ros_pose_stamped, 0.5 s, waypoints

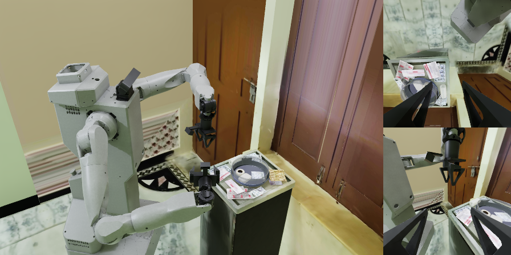R 525 -183 173, -22 97 0, 97 22 0, 89. L 492 -5 188, -6 -7 -100, -64 77 -1, 61. Base. Head 0 36. Camera 738 -1491 1309, -17 81 -56, 98 20 0
right_pose: {position: {x: 0.5252, y: -0.1826, z: 0.1734}, orientation: {x: -0.439, y: -0.553, z: -0.442, w: 0.554}}
right_gripper: {position: 0.0894}
left_pose: {position: {x: 0.4920, y: -0.0048, z: 0.1876}, orientation: {x: 0.340, y: -0.939, z: 0.022, w: 0.041}}
left_gripper: {position: 0.0613}
base: {forward: 0.0000, left: 0.0000, turn_left: 0.000}
head: {pan: 0.000, tilt: 0.620}

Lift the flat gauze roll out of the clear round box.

right_pose: {position: {x: 0.5252, y: -0.1826, z: 0.1737}, orientation: {x: -0.439, y: -0.553, z: -0.441, w: 0.554}}
left_gripper: {position: 0.0617}
base: {forward: 0.0214, left: -0.0121, turn_left: 0.020}
